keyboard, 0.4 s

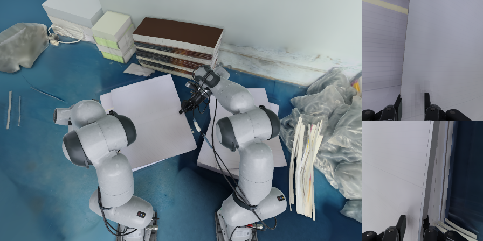R 2 1076 636, -66 68 -33, 62 73 29, 27. L -381 1086 590, 60 73 34, 67 -68 30, 31. Camera 1237, 0 88 47, 100 1 0

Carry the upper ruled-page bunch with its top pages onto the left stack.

R> a40 f3 w6 q1 x27 L> a39 f3 w2 x31
